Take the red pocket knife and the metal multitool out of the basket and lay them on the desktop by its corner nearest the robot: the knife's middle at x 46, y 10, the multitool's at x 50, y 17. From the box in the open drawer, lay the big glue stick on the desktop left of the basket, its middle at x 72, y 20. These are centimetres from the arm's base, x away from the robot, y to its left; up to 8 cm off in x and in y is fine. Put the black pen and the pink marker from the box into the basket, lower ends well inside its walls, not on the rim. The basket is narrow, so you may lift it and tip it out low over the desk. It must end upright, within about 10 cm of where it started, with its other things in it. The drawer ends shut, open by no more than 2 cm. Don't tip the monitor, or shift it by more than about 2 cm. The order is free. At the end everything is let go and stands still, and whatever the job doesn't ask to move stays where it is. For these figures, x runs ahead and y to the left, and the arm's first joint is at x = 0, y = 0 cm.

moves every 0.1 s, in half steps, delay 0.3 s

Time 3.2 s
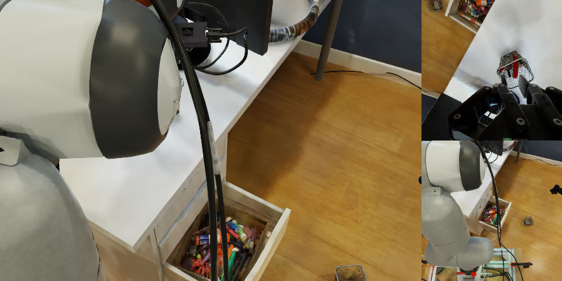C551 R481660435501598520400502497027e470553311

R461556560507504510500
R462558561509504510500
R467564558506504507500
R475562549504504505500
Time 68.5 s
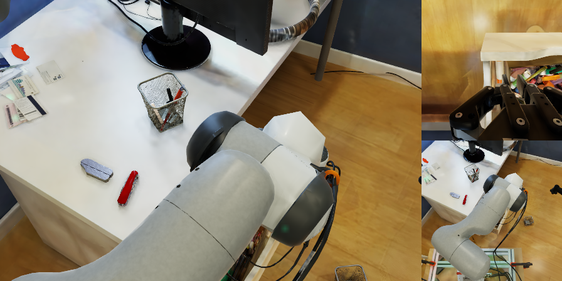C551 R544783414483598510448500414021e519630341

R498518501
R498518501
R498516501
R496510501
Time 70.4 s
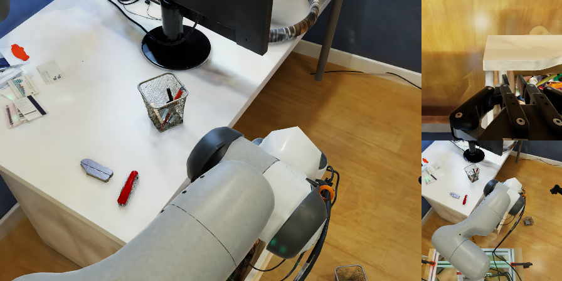C551 R545790415483598511448501414021e519638341

hold
hold
hold
hold
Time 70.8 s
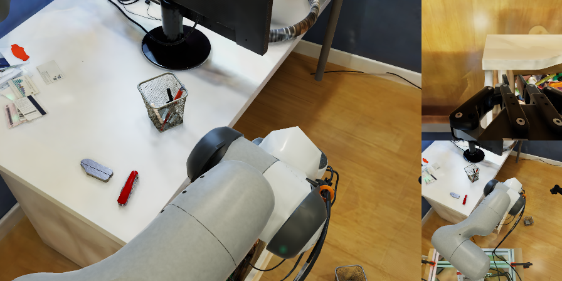C551 R545790415482598511449500414021e519638341

hold
hold
hold
hold
hold
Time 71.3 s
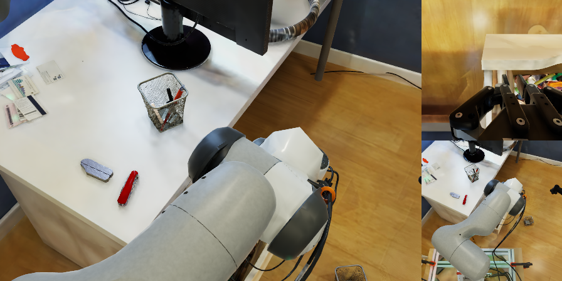C551 R545790414481598511449500414021e519638341

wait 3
R507500496
R516500491
R525500484
R530500483
R535500479
R537500478
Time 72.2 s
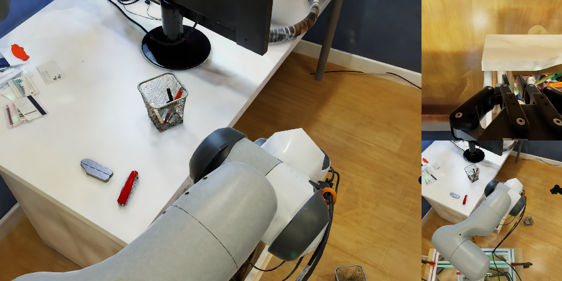C551 R545790414481598511449500414021e520638340

R544500474
R557502466
R568502461
R573502457
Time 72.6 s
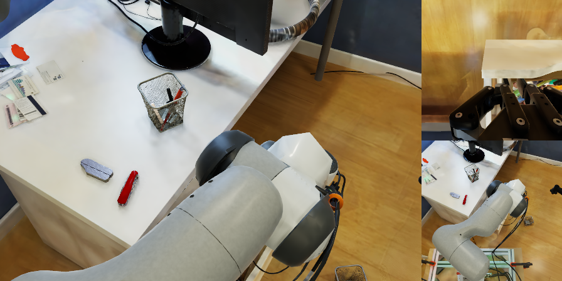C551 R549789411480597511449499414021e522638338

R573504457
R568504461
R555504469
R545506476
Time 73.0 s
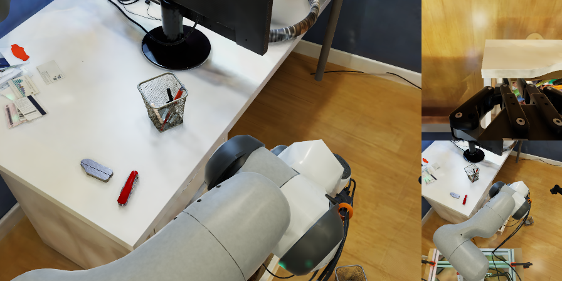C551 R556789407480597511449499414021e525638336

R538506480
R532506482
R533506484
R529506485
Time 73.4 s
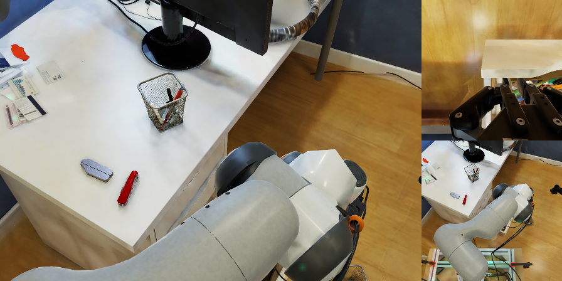C551 R563789403480597511449499414021e528639333

R531506485
R533506484
R533506484
R529506485
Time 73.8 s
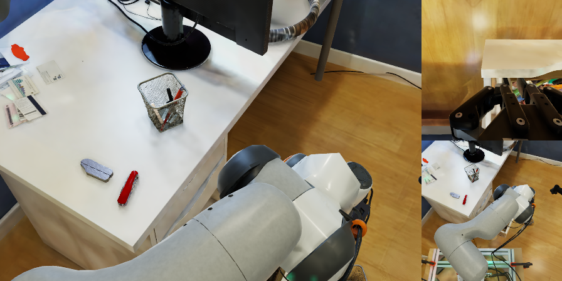C551 R565789402480597511449499414021e529639332

R524506489
R519506492
R515506494
R515506494
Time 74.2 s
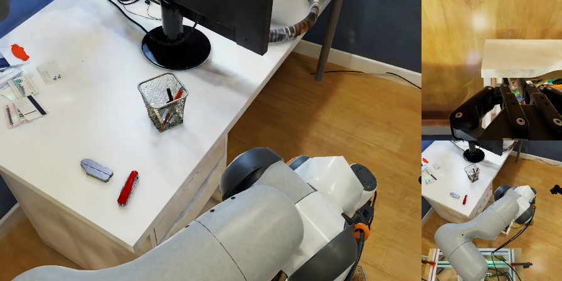C551 R567789400480597511449499414021e529639331

R515504494
R513504494
R513504494
R513504494
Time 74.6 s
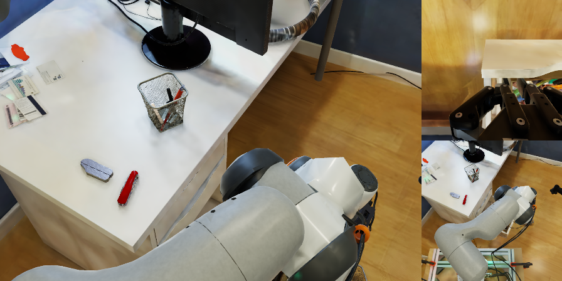C551 R568789400480597511449499414021e529640330

R513504494
R513504494
R513504494
R513504494
R510502493
R507502494
R505502496
hold
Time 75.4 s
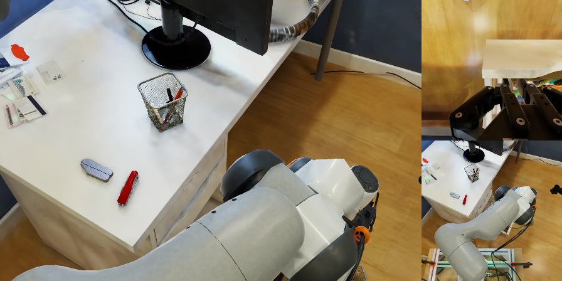C551 R569789400480597511449499414021e529640330

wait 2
R479492508
R457482517
R434478511501486496519
R415474500502472493519
R403472483503460491515
